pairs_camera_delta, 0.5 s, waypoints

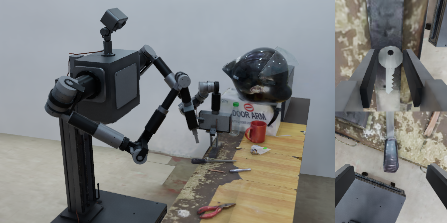R 131 118 1796, 26 90 34, 2 35 -94, 61. L 226 160 1916, 0 94 34, -94 -11 31, 21. Base. Camera 857, 0 -94 -34

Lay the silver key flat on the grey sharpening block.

R: position x=+0 y=+0 z=+0 rotation rx=+0.1 ry=-0.1 rz=+0.0 grip=-1 | L: position x=+6 y=+12 z=+3 rotation rx=-0.2 ry=+0.0 rz=-0.3 grip=-5 | base forward=+0 left=+0 turn_left=+0.0
